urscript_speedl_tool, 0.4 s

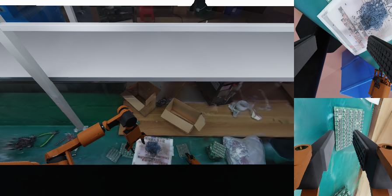R 282 1014 269, -14 71 69, -13 -71 69, 28. L -49 857 281, 18 96 -20, 74 0 67, 71. Base. Camera 1055, 0 79 61, 100 0 0

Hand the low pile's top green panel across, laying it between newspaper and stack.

speedl(in_tool([-0.001, -0.003, -0.037, 0.00, 0.00, 0.00]), a=5) # right
rq_move(152) # right
speedl(in_tool([0.000, 0.000, 0.000, 0.00, 0.00, 0.00]), a=5) # left
rq_move(0) # left
set_base([0.000, 0.000, 0.000])
